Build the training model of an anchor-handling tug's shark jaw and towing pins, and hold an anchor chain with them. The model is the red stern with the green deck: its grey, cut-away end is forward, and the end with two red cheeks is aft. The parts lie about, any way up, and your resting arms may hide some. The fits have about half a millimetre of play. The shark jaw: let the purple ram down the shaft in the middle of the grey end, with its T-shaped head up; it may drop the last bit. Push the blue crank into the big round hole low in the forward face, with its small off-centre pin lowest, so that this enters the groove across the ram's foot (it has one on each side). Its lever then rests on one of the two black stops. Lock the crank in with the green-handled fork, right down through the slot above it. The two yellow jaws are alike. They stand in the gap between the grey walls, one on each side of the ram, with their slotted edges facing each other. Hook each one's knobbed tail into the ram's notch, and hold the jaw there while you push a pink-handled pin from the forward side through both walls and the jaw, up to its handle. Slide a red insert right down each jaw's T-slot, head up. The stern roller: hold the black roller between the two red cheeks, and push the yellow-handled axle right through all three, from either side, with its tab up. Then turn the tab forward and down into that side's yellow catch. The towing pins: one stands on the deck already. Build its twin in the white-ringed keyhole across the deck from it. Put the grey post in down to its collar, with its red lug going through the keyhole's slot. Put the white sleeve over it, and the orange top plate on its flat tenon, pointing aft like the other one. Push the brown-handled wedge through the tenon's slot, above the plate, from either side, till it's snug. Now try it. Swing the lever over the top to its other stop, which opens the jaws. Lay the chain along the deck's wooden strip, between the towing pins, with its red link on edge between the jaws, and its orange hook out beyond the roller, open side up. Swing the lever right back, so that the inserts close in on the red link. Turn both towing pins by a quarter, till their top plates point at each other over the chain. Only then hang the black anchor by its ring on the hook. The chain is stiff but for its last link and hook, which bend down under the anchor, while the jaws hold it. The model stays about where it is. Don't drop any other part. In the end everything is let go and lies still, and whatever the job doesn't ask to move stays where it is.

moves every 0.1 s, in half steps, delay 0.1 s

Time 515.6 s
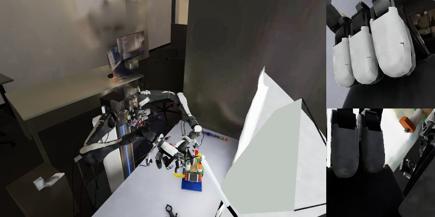C532 R503703424516599499410515541076 L536725450522576439406499465035

R510480474472496504500 L498476518498500500508
R514474472466494505500 L499472524500498498506
R516472475464494504500 L494466527500500498505
R517472479464492506500 L494464529
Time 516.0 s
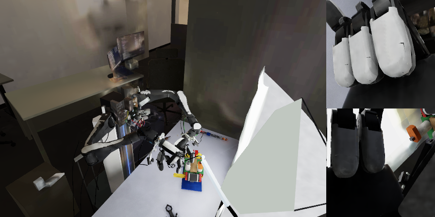C532 R505698418514596478408521533072 L534721453522576439406499465041

R517470487464492506500 L497464534
R520470492464492506500 L498464538
R520470500464492506500 L512462550
R519472506466492507500 L526458561
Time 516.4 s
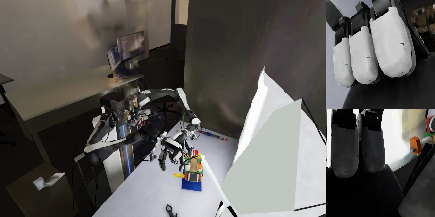C532 R508692415512588454406525522072 L533715459522576439406499466042

R513482507479494504500 L527470547
R514482509479494504500 L535474547
R514474509470494506500 L539474554
R514480511477494503500 L535478547
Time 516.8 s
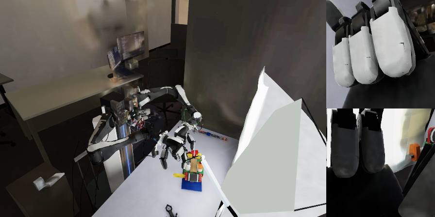C532 R510687414511578438404525514072 L537709468521576438406499466042

R515478518477492503500 L536480543
R515470518468492505500 L530480539
R519464525462492506500 L519484527
R520464531462492504500 L512492513
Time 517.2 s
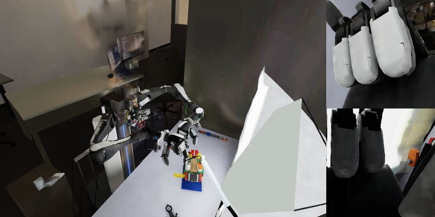C532 R512682416512566426403524506072 L541706474522576438406499466042

R519464535462492504500 L507498506
R516462538462492504500
R514462540463494502500
R513462544463494500500
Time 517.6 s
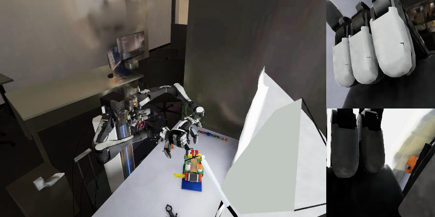C532 R516672422514540410402521495072 L542705476522576438406500466042

R511460545463496500500
R508460547464496498500
R505458550464498496500
R501458551464498496500
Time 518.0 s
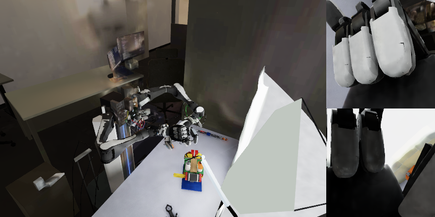C532 R517664429516518403403520488072 L542705476522576438406500466042

R499456551464500494500
R496456548462502494500
R494456548463504492500
R489458549465504490500
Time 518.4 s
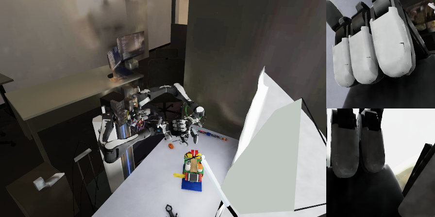C532 R516653439514486402403519483072 L542705476522576438406500466042

R485458552466504488500
R483458550466506488500
R479460549466508486500
R477462548469510485500
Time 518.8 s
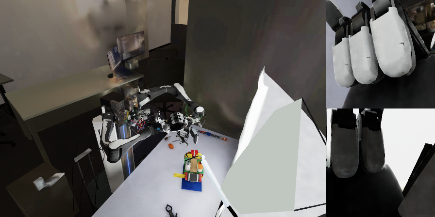C532 R512644449508461408404523482072 L542705476522576438406500466042

R475464548469510485500
R475466550469510485500
R471468549469512483500
R469470548469512483500
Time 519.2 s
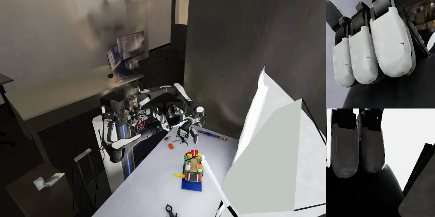C532 R508637458498442419406528483072 L542705476522576438406500466042

R469474548471514481500
R467478548471514481500
R467482548471514481500
R467484548471514481500
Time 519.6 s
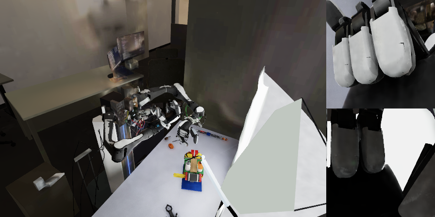C532 R500630469480425436409538485072 L542705476522576438406500466042

R469488548472516479500
R469492548472516479500
R471498549474516480500
R471500549474516480500
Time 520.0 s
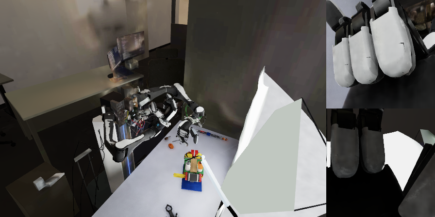C532 R493627478464419454413546486072 L542705476522576438406500466042

R470504551474516478500
R472508551474516478500
R476512552474516480500
R479516551474516480500
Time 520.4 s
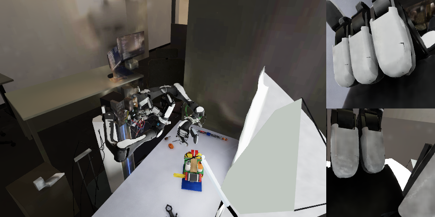C532 R486628490446419478420558486072 L542705476522576438406500466042

R479522551474516478500
R483526551472516478500
R485530552474516480500
R487532550474518480500
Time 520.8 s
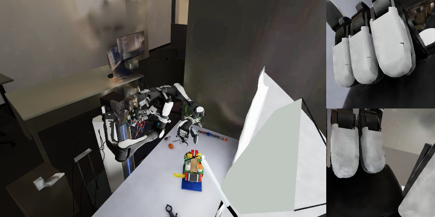C532 R481632501432427500428567483072 L542705476522576438406500466042

R489538551474516478500
R491540549474516478500
R488556565465518472500
R483572578459520471500
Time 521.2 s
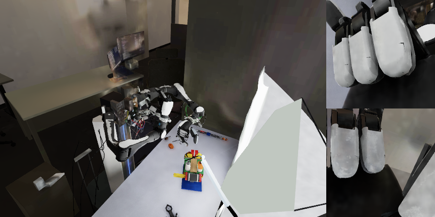C532 R481635505425435513434573483071 L542705476522576438406500466042

R482592592452522467500
R480612610442526458500
R478610608443526459500
R478610608443526461500
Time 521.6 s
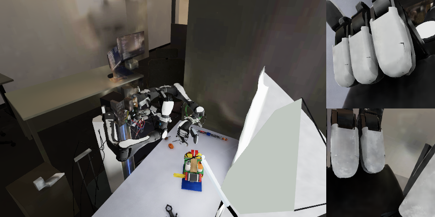C532 R481635506424437517435574484070 L542705476522576438406500466042

R478610608443526461500
R478610608443526461500
R478610608443526461500
R478610608443526461500
R478610608443526461500
R478610608443526461500
R478610608443526461500
R478610608443526461500
R478610608443526461500
R478610608443526461500
R478610608443526461500
R500500500500500500500
hold
R498506508
R498506508
R498506508
R498506508
R498506508
R498504508
R499504506
R498500500501496504500
R498494491506492510500
R500488480511486515500
R501480469518480520500
R505474458524480522500
R511472451526482522500
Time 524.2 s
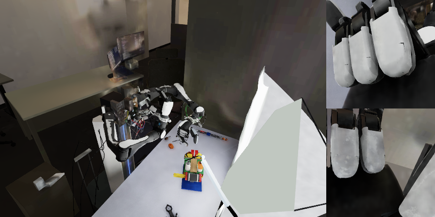C532 R481634504429430507430569481070 L542705476522576438406500466042

R518472445528484521500
R521472441528484521500
R523476440528486521500
R523480442528486521500
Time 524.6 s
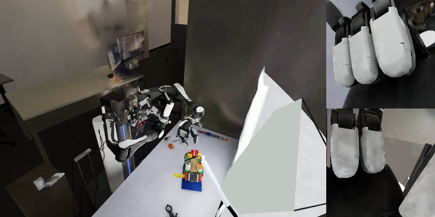C532 R484630496440421487423561482070 L542705476522576438406500466042

R525484440530486521500
R527488440530486521500
R529492441530486521500
R529496441528486521500
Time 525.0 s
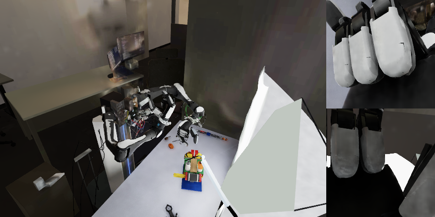C532 R489628487454417469417553484070 L542705476522576438406500466042

R531500441528486521500
R531502441531486519500
R533506444531488519500
R533510444531488519500
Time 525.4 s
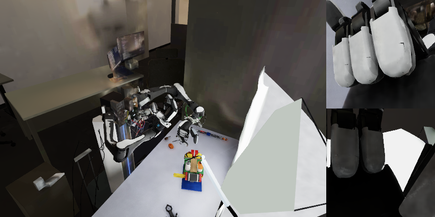C532 R495629478468419451412545483070 L542705476522576438406500466042

R534518440528494521500
R535524436526500522500
R531534431518506518500
R528542428509510514500
